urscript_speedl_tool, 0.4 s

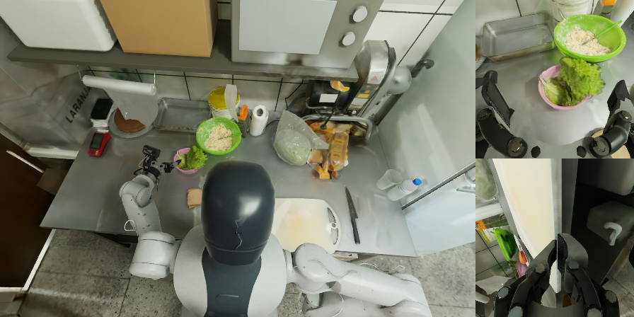R 318 1152 156, 7 58 81, -5 82 -57, 0. L -319 912 563, 33 26 91, 94 2 -35, 121. Camera 1167, 1 86 51, 100 -1 0

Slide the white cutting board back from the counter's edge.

speedl(in_tool([-0.001, -0.050, 0.073, -0.01, 0.00, 0.00]), a=5) # right
rq_move(255) # right
speedl(in_tool([0.000, 0.000, 0.000, 0.00, 0.00, 0.00]), a=5) # left
rq_move(0) # left
